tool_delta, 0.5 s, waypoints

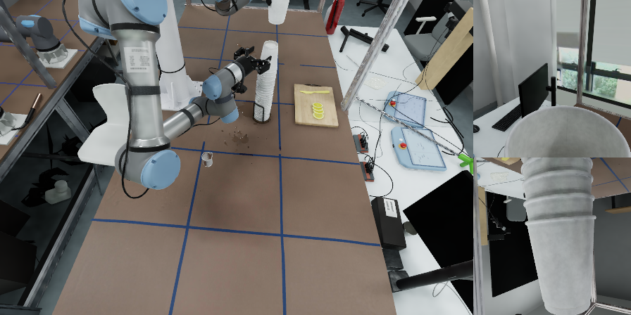R 118 580 934, 64 1 77, -77 -8 64, 87. L 166 402 982, 48 36 -80, -86 2 -51, 82. Camera 1010, 2 82 57, 100 -2 0

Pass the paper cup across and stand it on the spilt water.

R499499500500500500501 L352396456525499487499
